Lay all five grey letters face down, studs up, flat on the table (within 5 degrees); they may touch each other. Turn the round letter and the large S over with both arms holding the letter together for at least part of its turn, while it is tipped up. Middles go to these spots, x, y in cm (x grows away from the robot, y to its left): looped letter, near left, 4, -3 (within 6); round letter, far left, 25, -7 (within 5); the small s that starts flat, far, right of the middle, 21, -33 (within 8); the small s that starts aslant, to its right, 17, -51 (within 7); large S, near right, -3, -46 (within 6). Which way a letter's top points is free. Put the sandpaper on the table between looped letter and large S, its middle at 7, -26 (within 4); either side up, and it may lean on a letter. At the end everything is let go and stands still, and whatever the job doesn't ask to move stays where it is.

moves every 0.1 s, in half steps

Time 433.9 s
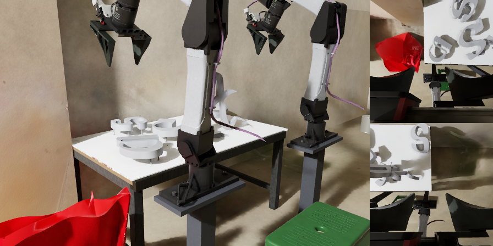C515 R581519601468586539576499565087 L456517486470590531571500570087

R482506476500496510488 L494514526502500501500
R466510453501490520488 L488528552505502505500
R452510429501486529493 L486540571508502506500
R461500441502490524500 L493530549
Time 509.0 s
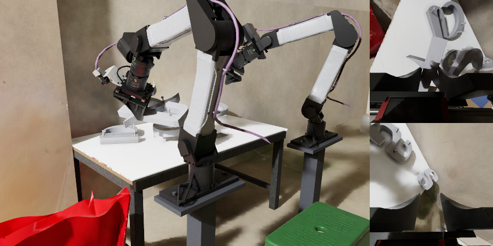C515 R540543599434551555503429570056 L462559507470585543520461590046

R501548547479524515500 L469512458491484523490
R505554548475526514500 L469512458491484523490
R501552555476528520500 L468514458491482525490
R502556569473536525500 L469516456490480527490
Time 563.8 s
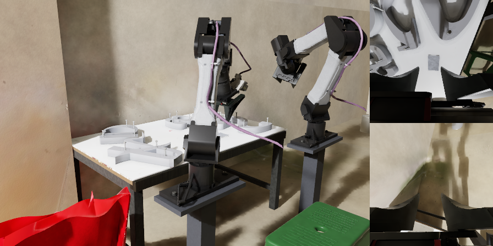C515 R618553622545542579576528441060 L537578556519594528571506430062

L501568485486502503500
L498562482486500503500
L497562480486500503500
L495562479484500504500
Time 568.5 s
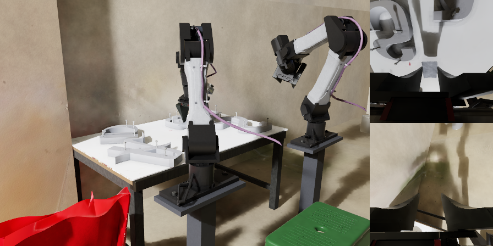C515 R618553622545542579576528441060 L507580561514595527581505441042

L499486504
L501488504
L501488504
L501488504
L501488504
L501488504
L501488504
L501488504
L501488504
L501488504
L501490504
L501492504
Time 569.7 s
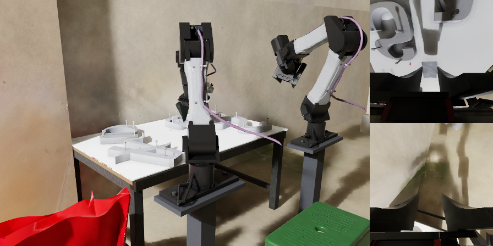C515 R618553622545542579576528441060 L507579561514595528581505442042

L500496502
hold
hold
L500514500498500500490
L501528498494500499490
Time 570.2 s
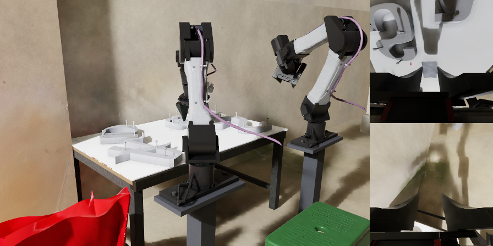C515 R618553622545542579576528441060 L507579561514595528581506442042

L500540492490500500490
L500552490487500499490
L501558487485500499490
L501566485484500500490
L500570484482500500490
L500572484481500498490
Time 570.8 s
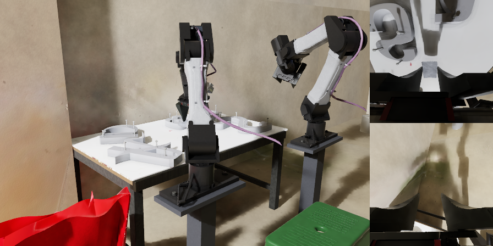C515 R618553622545542579576528441060 L507580562514595528581505442042

L500568484482500500490
L501560485484500500490
L501556485485500499490
L501554485485500499490
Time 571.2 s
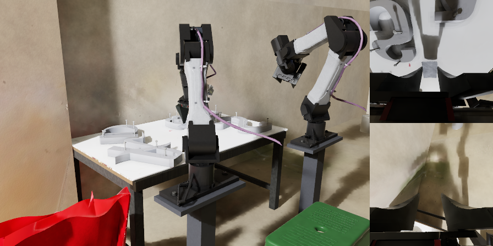C515 R618553622545542579576528441060 L507582561514595527581505442042

L501554485485500499490
L501548487487500499490
L500530490492500500490
L501512494
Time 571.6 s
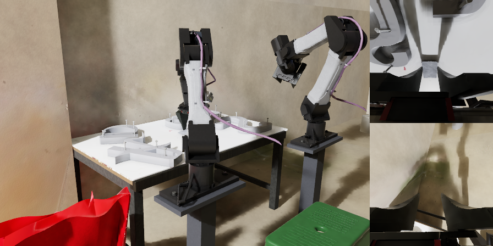C515 R618553622545542579576528441060 L507588560514597522581501441042

L501504496498500500523
L501504496498500500523
L501504496498500500520
L501502496
